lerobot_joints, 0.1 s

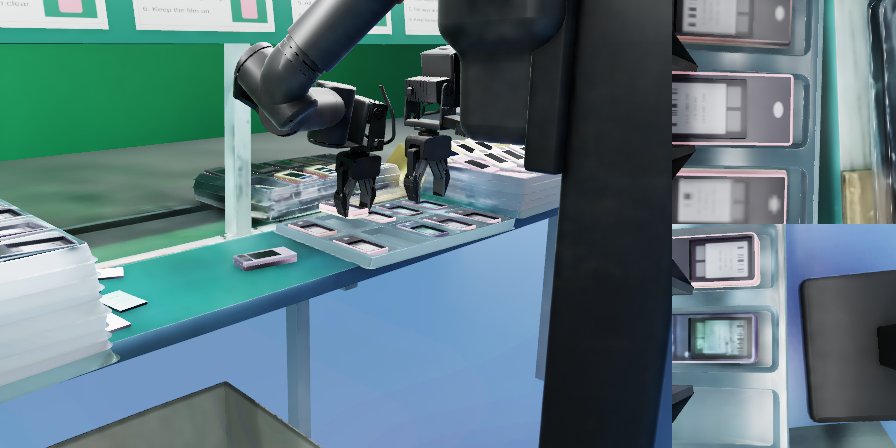R joints -53 -41 99 -130 44 9 84, 204 -61 93, 0 0 -100, 8 100 0, 65. L joints -41 26 -75 -99 124 25 83, 339 13 52, 14 -1 -99, -7 -100 0, 53. Camera -628 980 384, 70 -66 -26, -69 -73 0
{"right_j1.pos": -53.2, "right_j2.pos": -41.4, "right_j3.pos": 99.3, "right_j4.pos": -130.2, "right_j5.pos": 44.2, "right_j6.pos": 8.8, "right_j7.pos": 84.2, "right_grip.pos": 61, "left_j1.pos": -41.0, "left_j2.pos": 26.3, "left_j3.pos": -75.1, "left_j4.pos": -99.3, "left_j5.pos": 124.2, "left_j6.pos": 25.3, "left_j7.pos": 83.4, "left_grip.pos": 49}

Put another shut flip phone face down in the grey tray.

{"right_j1.pos": -53.2, "right_j2.pos": -41.4, "right_j3.pos": 99.3, "right_j4.pos": -130.2, "right_j5.pos": 44.2, "right_j6.pos": 8.8, "right_j7.pos": 84.2, "right_grip.pos": 62, "left_j1.pos": -40.6, "left_j2.pos": 26.0, "left_j3.pos": -76.1, "left_j4.pos": -97.5, "left_j5.pos": 122.3, "left_j6.pos": 25.8, "left_j7.pos": 81.4, "left_grip.pos": 35}
